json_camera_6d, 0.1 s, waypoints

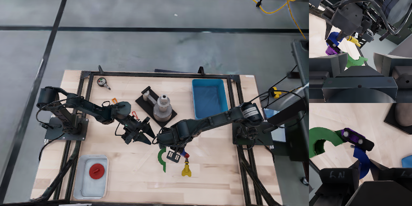R 114 204 919, -1 41 91, 41 -83 38, 19. L -14 164 859, 80 59 -11, -39 37 -84, 45. Camera 1031, 1 -42 -91
{"right": {"position": [0.114, 0.204, 0.919], "rotation": [-0.910, -0.380, 0.166, 0.415, -0.827, 0.379], "gripper": 0.019}, "left": {"position": [-0.014, 0.164, 0.859], "rotation": [0.463, -0.715, -0.524, -0.390, 0.367, -0.845], "gripper": 0.045}}

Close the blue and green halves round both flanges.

{"right": {"position": [0.116, 0.201, 0.915], "rotation": [-0.889, -0.419, 0.185, 0.458, -0.809, 0.369], "gripper": 0.000}, "left": {"position": [-0.009, 0.160, 0.870], "rotation": [0.441, -0.744, -0.502, -0.407, 0.333, -0.851], "gripper": 0.046}}
